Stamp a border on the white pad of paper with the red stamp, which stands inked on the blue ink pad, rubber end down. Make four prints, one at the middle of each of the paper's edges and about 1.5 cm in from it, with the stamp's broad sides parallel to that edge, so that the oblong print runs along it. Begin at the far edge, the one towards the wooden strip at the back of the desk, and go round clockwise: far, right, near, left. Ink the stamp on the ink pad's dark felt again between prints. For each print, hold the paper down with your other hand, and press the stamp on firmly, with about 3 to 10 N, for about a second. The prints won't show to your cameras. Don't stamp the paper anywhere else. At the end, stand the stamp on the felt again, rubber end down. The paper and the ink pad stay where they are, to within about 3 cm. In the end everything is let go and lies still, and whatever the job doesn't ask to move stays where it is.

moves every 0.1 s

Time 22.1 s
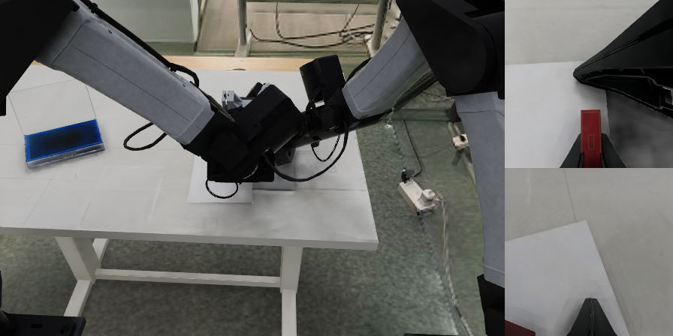C543 R494627400414548515524513596000 L496624388502570572600500497010

R503507498497501498500 L491509499500497503492
R503507497497501498500 L491509499500497503492
R503507497497501498500 L491509499500497503492
R502507497497501498500 L491509499499497503492
R503508497497501498500 L491509499499498503492
R503508497497501498500 L492509498499498503492
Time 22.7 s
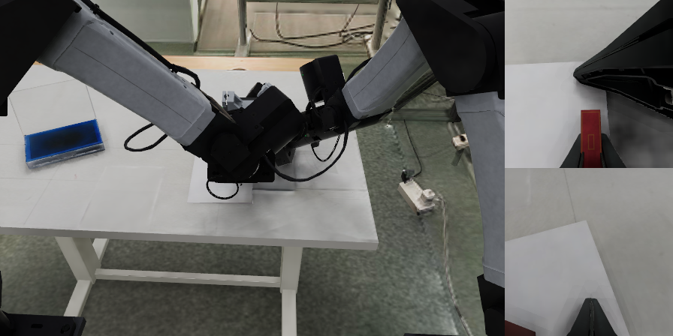C543 R494627400414548515524513596000 L496624388502569572600500498010

R503508498497501498500 L493509497499499503492
R503508497497501498500 L493509497499499503492
R503508497497501498500 L492509498499498503492
R503508497497501498500 L492509498499498503492
R503507497497501498500 L493507498499498502492
R503508497497501498500 L494506499
R502507497497501498500 L494497499
R502507497497501498500 L494488499
